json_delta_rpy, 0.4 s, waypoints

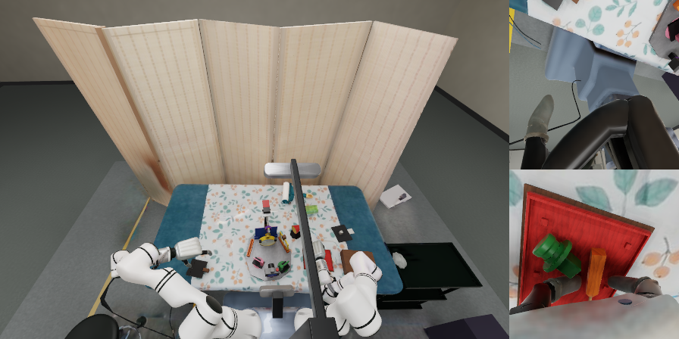R 358 -276 19, 13 -25 -96, 97 23 7, 30, tips 1 94 117, -11 124 144, -15 84 77, -31 79 71, -50 84 67. L 259 333 245, -37 -36 -86, 43 -88 18, 89, tips 33 75 140, 45 151 142, 39 79 81, 55 75 68, 71 79 61. Camera -112 74 1216, 70 -1 -72, -2 -100 -1

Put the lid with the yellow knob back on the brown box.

{"right": {"position": {"x": -8.9, "y": -5.9, "z": 39.7}, "rotation": {"roll": 2.4, "pitch": 0.2, "yaw": -0.9}, "grip": 0.36, "thumb": {"thumb_x": 0.1, "thumb_y": 0.3, "thumb_z": -0.6}}, "left": {"position": {"x": 0.0, "y": 0.1, "z": 0.0}, "rotation": {"roll": 0.0, "pitch": 0.0, "yaw": -0.1}, "grip": 0.92, "thumb": {"thumb_x": -0.2, "thumb_y": 0.8, "thumb_z": -0.4}, "index": {"index_x": 0.2, "index_y": -0.8, "index_z": 0.1}}}
